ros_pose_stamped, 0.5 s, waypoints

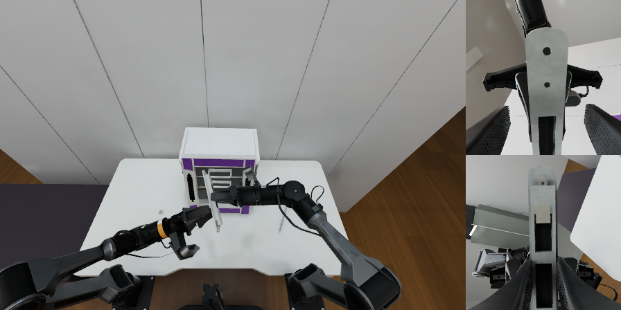R 187 -11 388, 8 97 -24, 31 -25 -92, 20. L 149 12 369, 27 -91 32, 31 -23 -92, 61. Camera -109 -36 935, 65 -4 -76, -2 -100 3
right_pose: {position: {x: 0.1874, y: -0.0107, z: 0.3875}, orientation: {x: -0.780, y: -0.098, z: -0.129, w: 0.604}}
right_gripper: {position: 0.0196}
left_pose: {position: {x: 0.1489, y: 0.0121, z: 0.3689}, orientation: {x: -0.016, y: 0.585, z: -0.783, w: 0.210}}
left_gripper: {position: 0.0607}

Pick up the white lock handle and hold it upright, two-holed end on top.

right_pose: {position: {x: 0.1874, y: -0.0106, z: 0.3874}, orientation: {x: -0.780, y: -0.098, z: -0.129, w: 0.605}}
right_gripper: {position: 0.0000}
left_pose: {position: {x: 0.1481, y: 0.0093, z: 0.3707}, orientation: {x: -0.018, y: 0.581, z: -0.786, w: 0.211}}
left_gripper: {position: 0.0206}
